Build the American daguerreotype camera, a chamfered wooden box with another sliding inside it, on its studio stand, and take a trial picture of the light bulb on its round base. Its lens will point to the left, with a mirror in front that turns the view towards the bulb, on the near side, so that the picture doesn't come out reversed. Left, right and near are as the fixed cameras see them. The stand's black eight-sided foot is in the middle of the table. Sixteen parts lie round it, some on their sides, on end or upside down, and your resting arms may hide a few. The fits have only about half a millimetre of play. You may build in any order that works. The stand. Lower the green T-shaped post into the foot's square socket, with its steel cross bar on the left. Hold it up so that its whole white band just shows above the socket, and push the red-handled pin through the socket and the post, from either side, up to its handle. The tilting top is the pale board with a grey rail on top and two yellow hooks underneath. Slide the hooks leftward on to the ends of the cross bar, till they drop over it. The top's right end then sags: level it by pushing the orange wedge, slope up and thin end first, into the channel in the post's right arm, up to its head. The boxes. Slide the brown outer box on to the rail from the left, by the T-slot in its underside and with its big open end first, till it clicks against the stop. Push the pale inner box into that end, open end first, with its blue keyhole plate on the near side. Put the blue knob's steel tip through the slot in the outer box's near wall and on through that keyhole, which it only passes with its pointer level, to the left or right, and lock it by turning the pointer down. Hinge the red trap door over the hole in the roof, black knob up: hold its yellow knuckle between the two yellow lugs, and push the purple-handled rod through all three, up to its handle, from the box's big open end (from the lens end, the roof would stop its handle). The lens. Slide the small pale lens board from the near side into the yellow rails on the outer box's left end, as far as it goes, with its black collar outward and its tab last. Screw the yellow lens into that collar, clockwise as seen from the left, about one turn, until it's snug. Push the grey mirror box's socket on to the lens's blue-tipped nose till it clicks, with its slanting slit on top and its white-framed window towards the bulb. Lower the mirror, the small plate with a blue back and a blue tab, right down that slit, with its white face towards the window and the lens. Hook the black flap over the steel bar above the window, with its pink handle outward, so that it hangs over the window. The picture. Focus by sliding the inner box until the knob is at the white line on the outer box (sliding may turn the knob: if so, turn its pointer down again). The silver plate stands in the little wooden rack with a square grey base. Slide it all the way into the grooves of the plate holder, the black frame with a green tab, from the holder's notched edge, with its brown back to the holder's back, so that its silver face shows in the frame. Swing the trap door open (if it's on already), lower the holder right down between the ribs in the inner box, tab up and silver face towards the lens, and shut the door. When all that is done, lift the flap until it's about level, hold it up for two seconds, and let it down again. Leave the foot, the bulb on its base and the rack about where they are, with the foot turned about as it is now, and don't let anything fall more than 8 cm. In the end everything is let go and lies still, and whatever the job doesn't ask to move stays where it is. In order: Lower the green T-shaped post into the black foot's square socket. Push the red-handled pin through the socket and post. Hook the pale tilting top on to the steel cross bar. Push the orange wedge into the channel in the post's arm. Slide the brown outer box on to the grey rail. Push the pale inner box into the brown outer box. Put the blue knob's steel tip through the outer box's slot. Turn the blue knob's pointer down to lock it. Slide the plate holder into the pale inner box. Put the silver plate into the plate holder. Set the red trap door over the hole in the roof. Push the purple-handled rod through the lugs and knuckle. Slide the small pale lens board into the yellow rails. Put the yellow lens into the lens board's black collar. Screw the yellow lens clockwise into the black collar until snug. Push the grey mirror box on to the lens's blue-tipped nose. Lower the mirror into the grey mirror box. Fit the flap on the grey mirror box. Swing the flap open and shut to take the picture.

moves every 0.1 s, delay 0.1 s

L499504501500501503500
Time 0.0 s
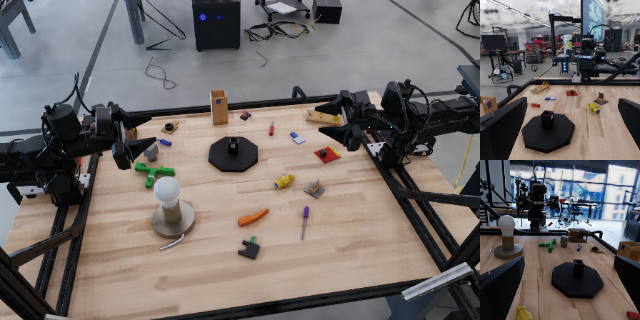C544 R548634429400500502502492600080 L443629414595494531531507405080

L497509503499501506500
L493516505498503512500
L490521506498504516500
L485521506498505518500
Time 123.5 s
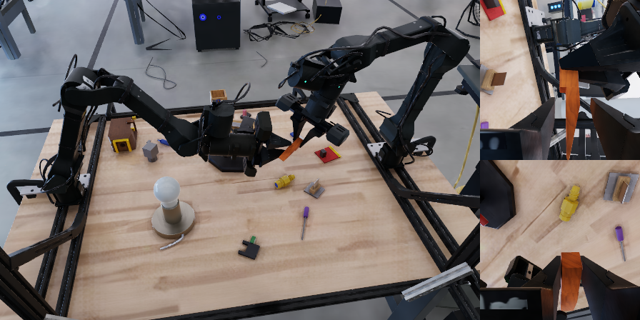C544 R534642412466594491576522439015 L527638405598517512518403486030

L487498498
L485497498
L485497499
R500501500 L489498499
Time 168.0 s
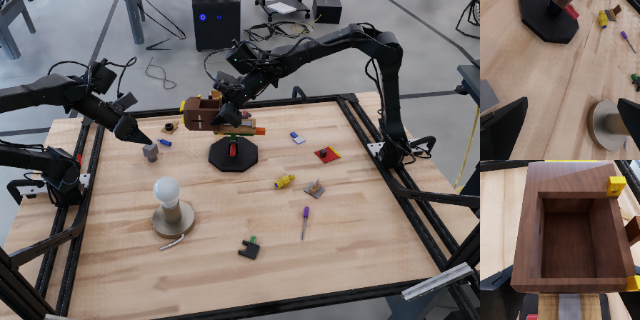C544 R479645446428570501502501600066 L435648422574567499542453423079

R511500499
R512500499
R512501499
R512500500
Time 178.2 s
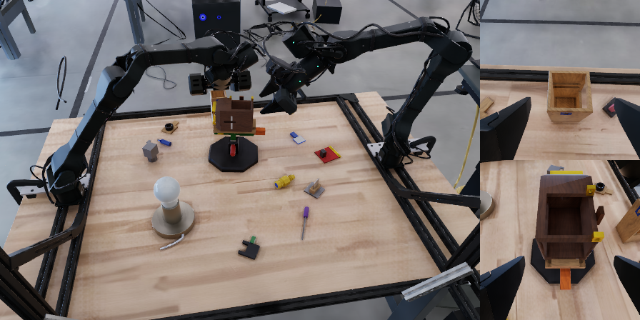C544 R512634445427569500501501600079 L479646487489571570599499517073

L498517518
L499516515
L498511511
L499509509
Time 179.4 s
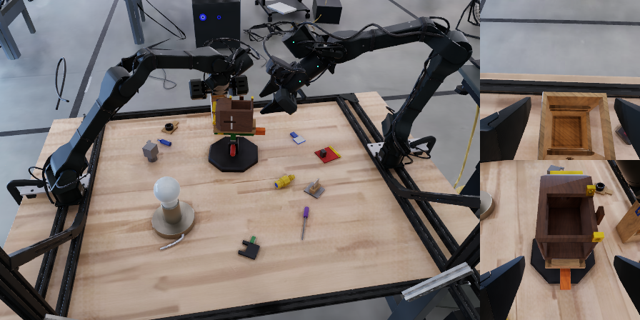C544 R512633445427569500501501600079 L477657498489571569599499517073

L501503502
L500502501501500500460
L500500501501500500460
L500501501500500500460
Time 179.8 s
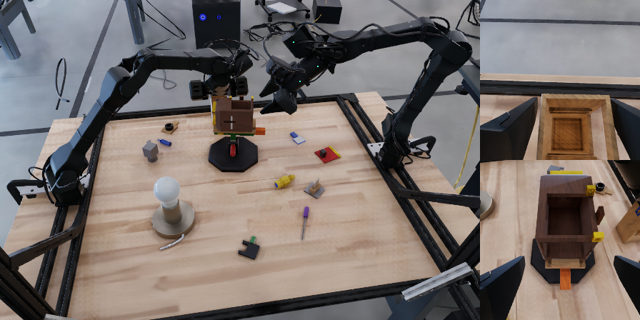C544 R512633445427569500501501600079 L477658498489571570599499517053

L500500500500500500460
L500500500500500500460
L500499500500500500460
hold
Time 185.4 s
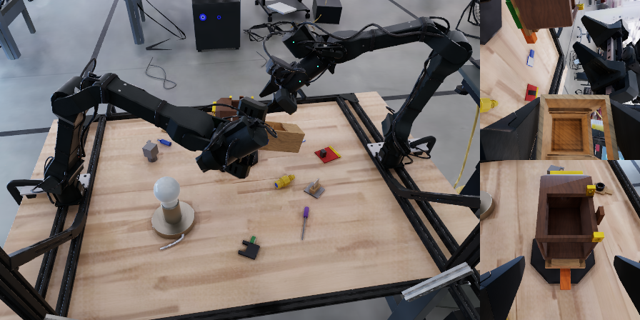C544 R512634445427569500501501600079 L511629410548532582523405523053

L520515501499500496490
L517511501499500497490
L514509500499500498490
L509506500
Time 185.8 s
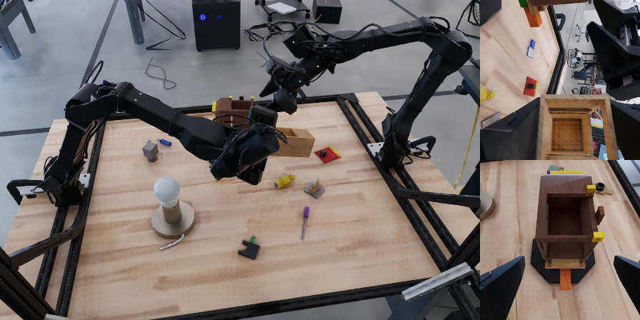C544 R512634445427569500501501600079 L518634411549531582519405524053

L507505500500501498490
L506504501
L506505501
L505504501
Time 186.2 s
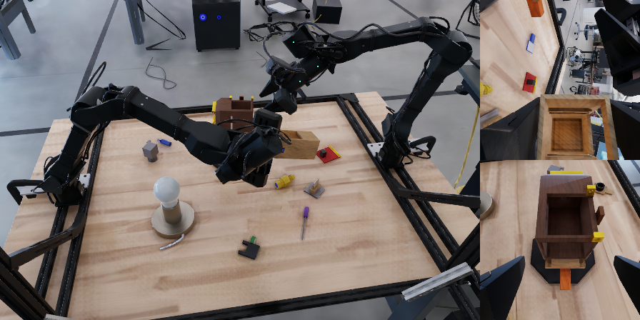C544 R512634445427569500501501600079 L520636411551530581517404524053

L504502500500500499490
L504503500
L505503500
L504503500
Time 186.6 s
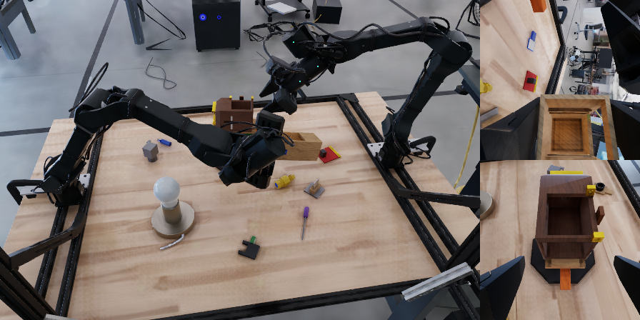C544 R512634445427569500501501600079 L522637411551529581517404524053

L502502500
hold
hold
hold
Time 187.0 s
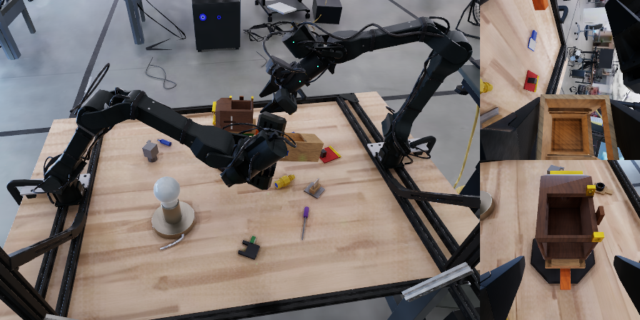C544 R512634445427569500501501600079 L523638411551529581517404524053

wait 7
R502499497
R508496491499499501500
R516491483498498504500
R524489477497498506500
R531489472496497508500
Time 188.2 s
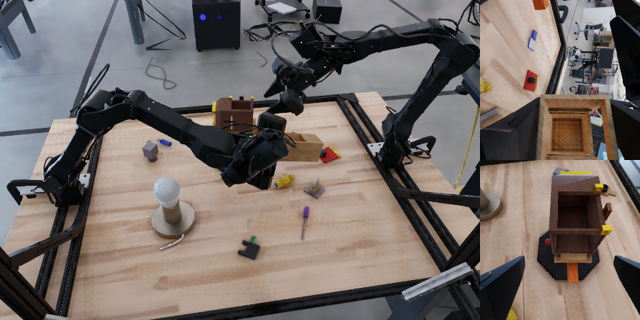C544 R517631440424565497499502600079 L523638411551529581517404524053

R536490469496495510500
R539493469495495510500
R540497471494495510500
R539501473493494510500
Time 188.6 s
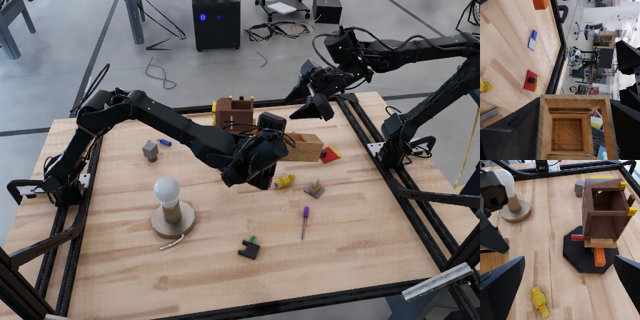C544 R530627429417555490493508599079 L523638411551529581517404524053

R536506476493494510500
R532508480493495509500
R527510483493495508500
R520510487494495506500
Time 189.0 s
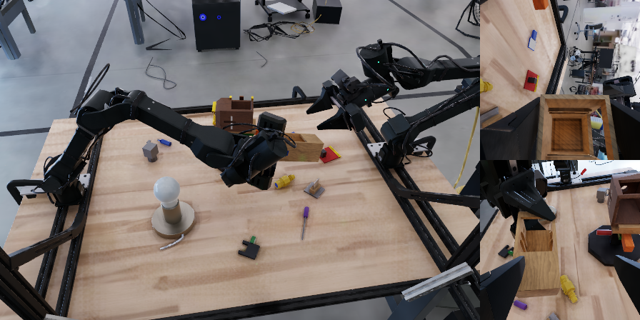C544 R544629420412542478483516597079 L523638411551529581517404524053

R514508490496496505500
R508504494497498503500
R504502498
hold
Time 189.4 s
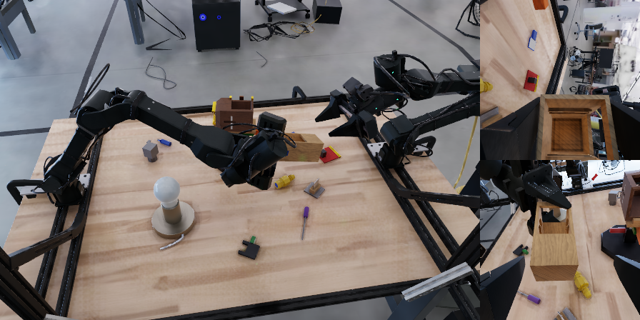C544 R549631416410535472478520596079 L523638411551529581517404524053

hold
hold
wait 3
R505505495500499501500
R514514489498498504500
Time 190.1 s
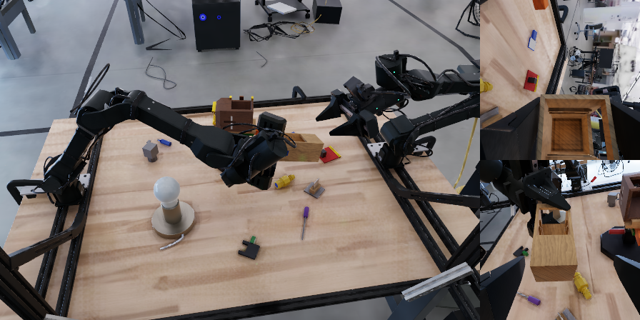C544 R550632416410534472478520595079 L523638411551529581517404524053

R516518488497498504500
R509510494498499502500
R502502499
hold
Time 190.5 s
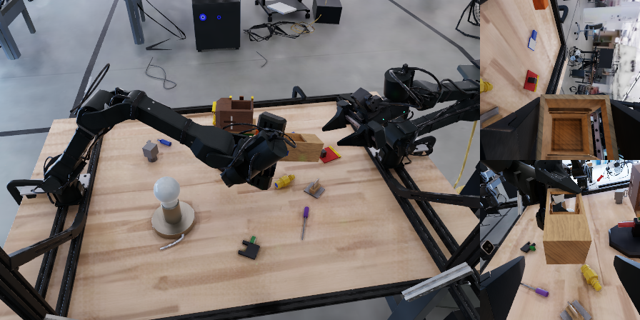C544 R554636413410530469475521594079 L523638411551529581517404524053

hold
hold
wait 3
R498500500500500501494
R496501499500500501494
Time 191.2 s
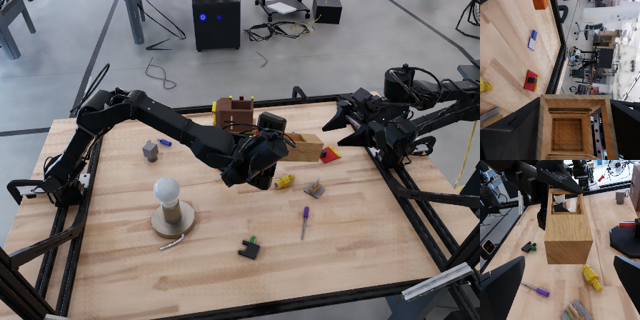C544 R554636413409529469475521594078 L523638411551529581517404524053

R491504498
R488505497
R488504497
R490504496
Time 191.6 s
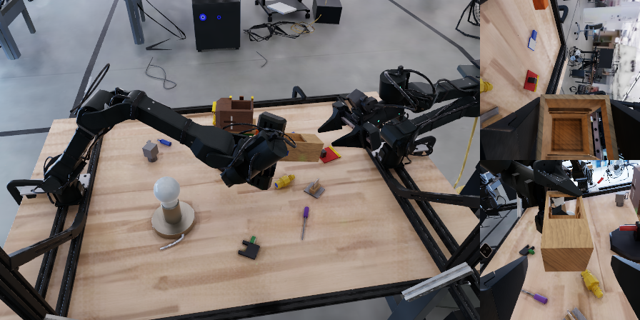C544 R551637412409528470475521594074 L523638411551529581517404524053

R490504496
R490504497
R492503497
R493504497
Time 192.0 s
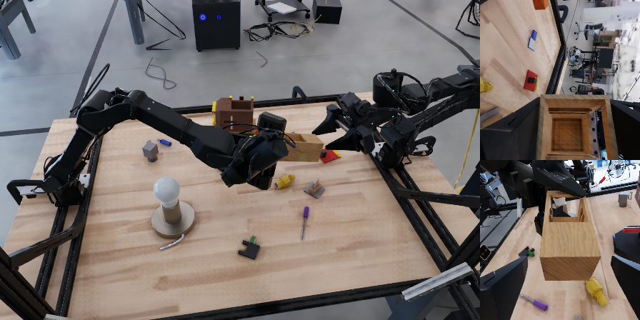C544 R546638410409529469475521594074 L523638411551529581517404524053

R494504498
R495503499
R495503498
R495503498
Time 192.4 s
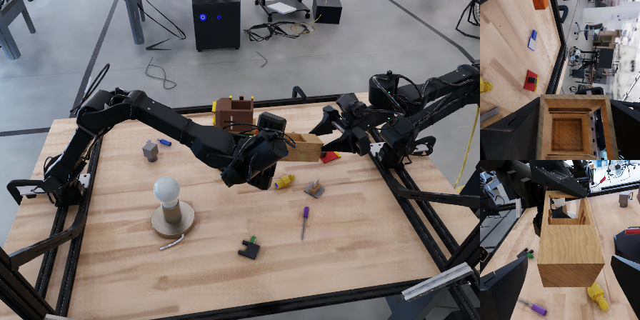C544 R544639410409529469475521594074 L523638411551529581517404524053

R495502498
R496503498
R496502498
R496502498
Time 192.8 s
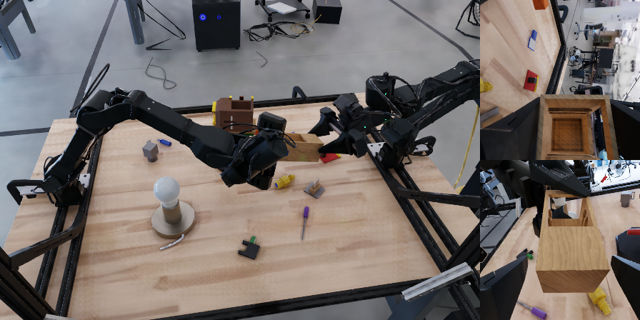C544 R542639409409529469475521594074 L523638411551529581517404524053

R496501499
R496502499
R496502499
R496502498
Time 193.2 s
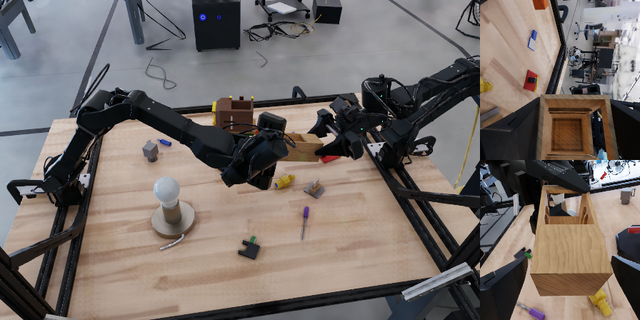C544 R541641409410530470475521595074 L523638411551529581517404524053

R496502498
R497502499
R498502500500500501460
R498502499500500500460
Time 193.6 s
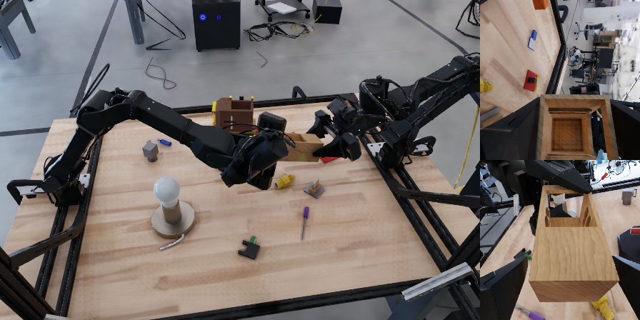C544 R539641408410530470475521595068 L523638411551529581517404524053

R499502500500500500460
R500501500500500500460
R500501500500500500460
R500502500500500499460
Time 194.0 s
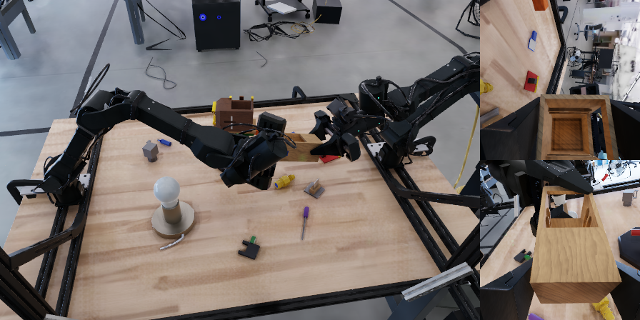C544 R539641408410529469475521594053 L523638411550529581517404524053

hold
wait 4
L500500501499500499520
L500500501499500499520
L500500500500500500518
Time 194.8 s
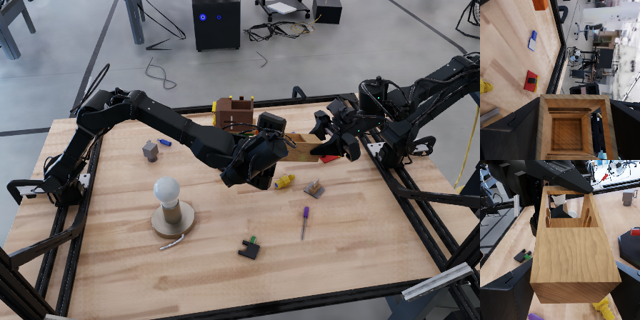C544 R539642408410530469475521594053 L523638411551529581516404525061

hold
hold
hold
hold
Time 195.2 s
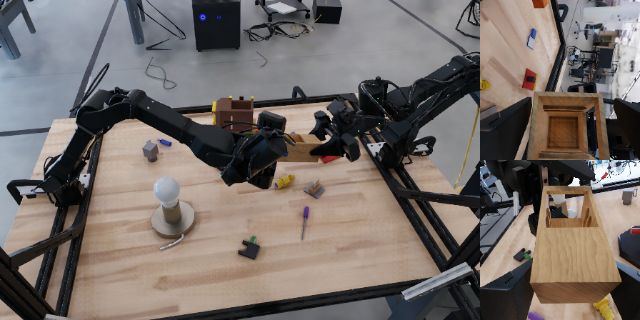C544 R539642408410530469475521595053 L523638411551529581516404525072

L499501499
L498501497
L494497491
L490495484
L485492478
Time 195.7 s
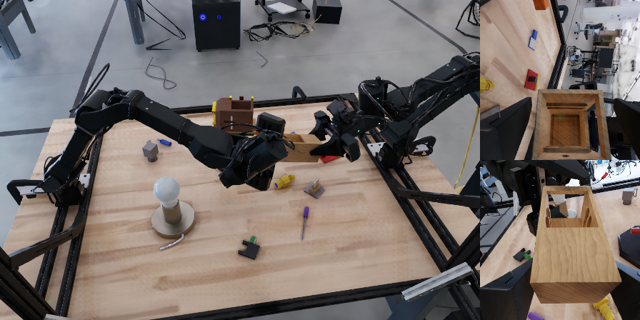C544 R539642408410530469475521595053 L521637407551529581516404524072

L483492474
L481492482496500499500
L482492492492500498500
L482495510486500497500
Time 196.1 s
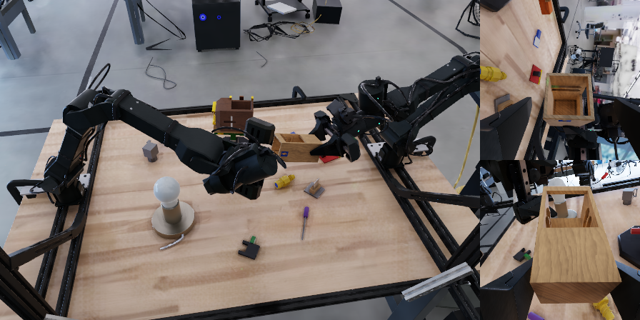C544 R539642408410530469475521595053 L514633400551532579515405529072

L482497519483501496500
L482499525481501496500
L482499525481501496500
L483498524481501496508
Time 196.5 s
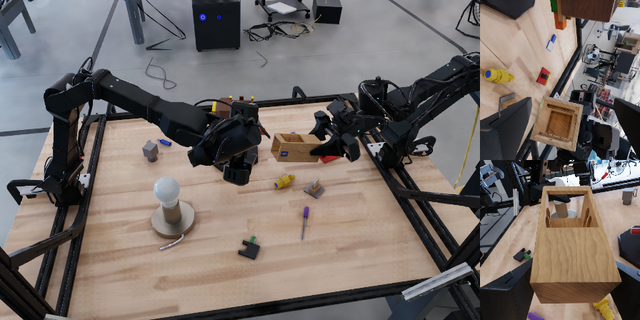C544 R539642408410530469475521595053 L508632408553546571511413549072

L482498524481501496508
L482498524481501496505
L482497524481501495500
L482497524481501495500
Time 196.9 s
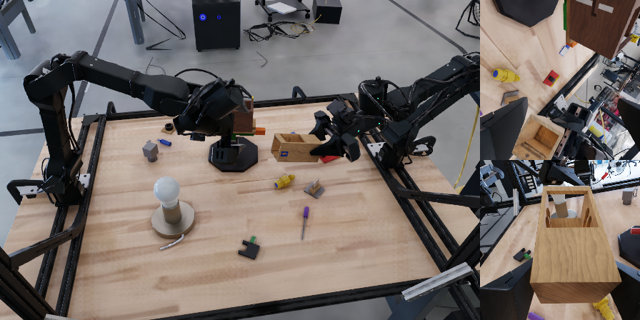C544 R539642408410530469475521595053 L500631418557562554507431572079

L482497524481502496500
L482497524481502496500
L482497524481501496500
L482498524481501496500
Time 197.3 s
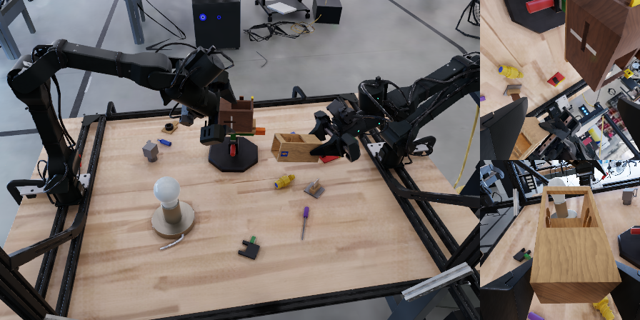C544 R539642408410530469475521595053 L494630427561570537504450586079

L482498524480502496500
L481497524481501496500
L484496520483501496500
L489496514489501497500
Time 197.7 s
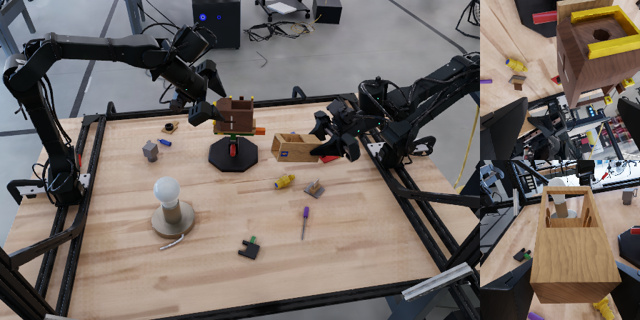C544 R539642408410530469475521595053 L486629438566574516502477597079

L492498510491501497500
L493499509491501498500
L493498510492501498500
L494498508494501499500
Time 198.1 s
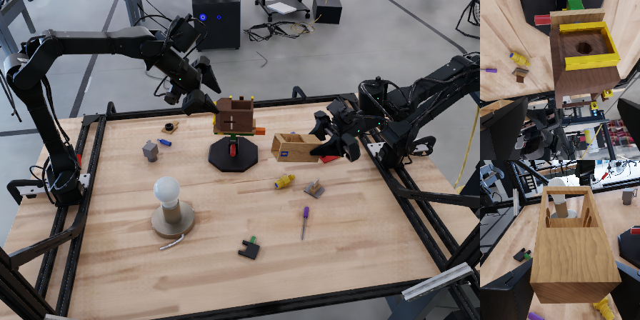C544 R539642408410530469475521595053 L483628442568573506502490599079

L495499506495500499500
L496499505496500499500
L497500504497500499500
L497499504498501499500
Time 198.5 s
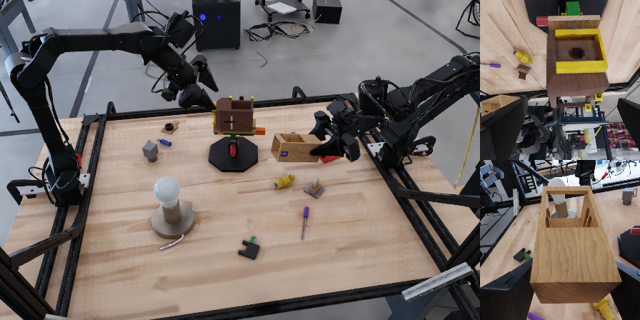C544 R539642408410530469475521595053 L481627444569572502502495600079

L497500504497501500500
L497499504497500500500
L498499503497500499500
hold
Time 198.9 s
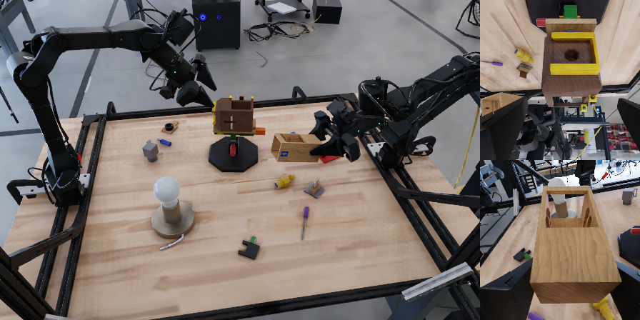C544 R539642408410530469475521595053 L480627446570572499502499600079

hold
hold
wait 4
R502499500
R507498502
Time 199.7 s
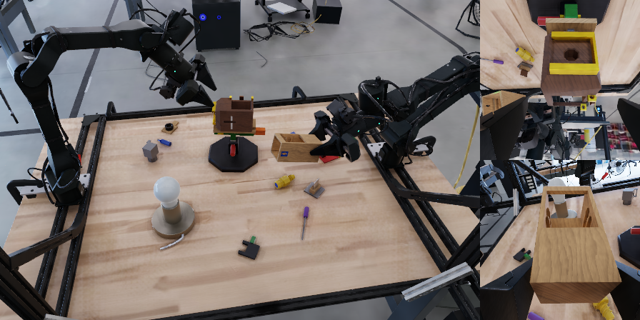C544 R539642408410530469475521594053 L480627446570571498503500600079

R514497505
R520499507
R523501508
R523502508
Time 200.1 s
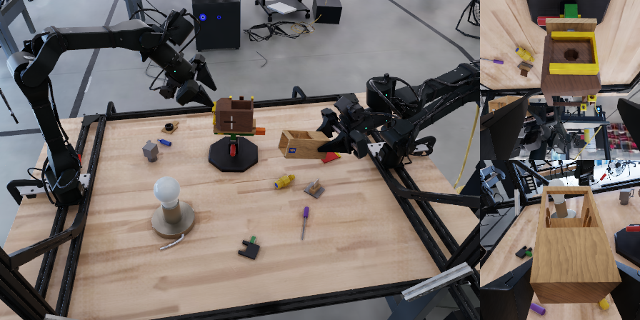C544 R546641411409530470475521595053 L480627446570571498503500600079

R521504507
R517505505
R511503503
R505501502
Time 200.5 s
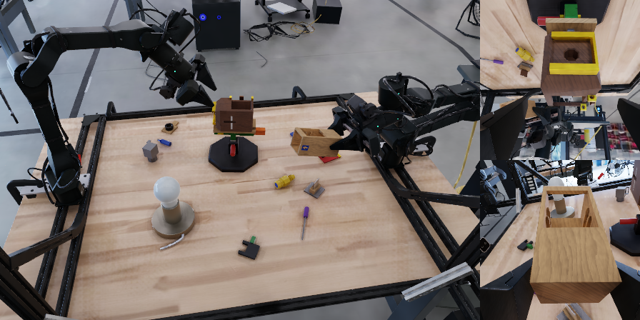C544 R553641413409528469474521594053 L480627446570571498503500600079

hold
hold
hold
hold
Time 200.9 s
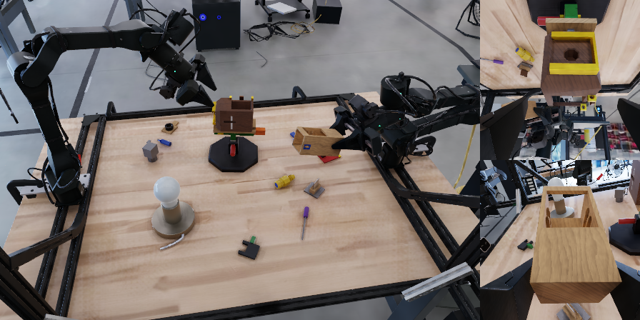C544 R553641413409528470475521594053 L480627446570571498503500600079

L503503500
L506508500
L513513500
L517517500
L519520501500499501500
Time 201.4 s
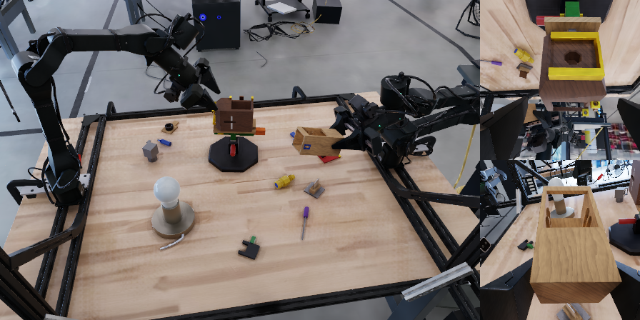C544 R553641413409528470475521594053 L483631446570571498503500600079

L518519500
L512512501
L510509500
L510509500
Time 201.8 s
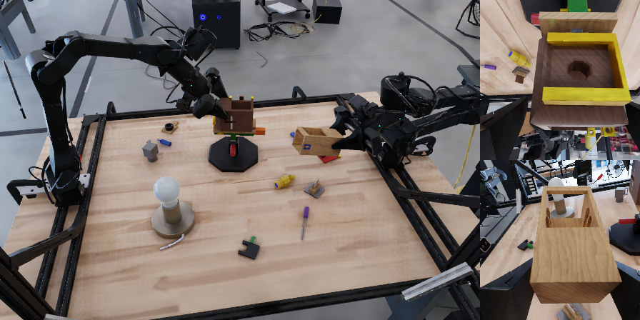C544 R553641413409528470475521594053 L489638446569572498502500600079

L510509501
L508506501
L506505500
L505505500
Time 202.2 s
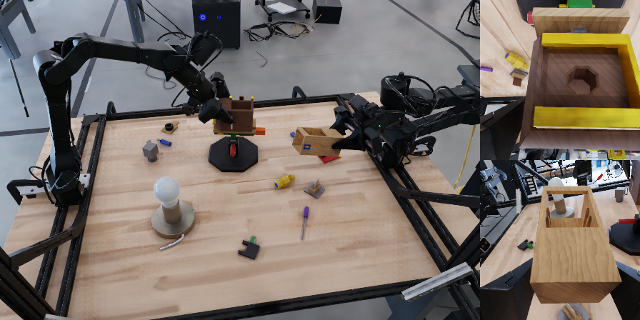C544 R553641413409528470475521594053 L493641446569572498502500600079

L504503500
L503503501
L504502500
L503502500
